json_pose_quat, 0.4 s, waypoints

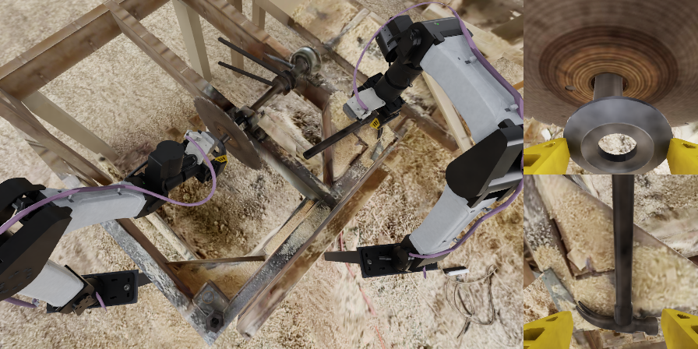R 376 -334 134, -6 8 -99, 89 46 -1, 58. L 337 80 45, 59 -64 -50, -73 -68 1, 62. Camera 55 6 722, 29 -8 -96, -10 -99 5
{"right": {"position": [0.376, -0.334, 0.134], "rotation": [0.046, -0.520, -0.853, -0.021], "gripper": 0.058}, "left": {"position": [0.337, 0.080, 0.045], "rotation": [0.203, 0.794, -0.344, 0.458], "gripper": 0.062}}

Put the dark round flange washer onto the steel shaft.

{"left": {"position": [0.343, 0.073, 0.059], "rotation": [0.216, 0.774, -0.344, 0.486], "gripper": 0.040}}
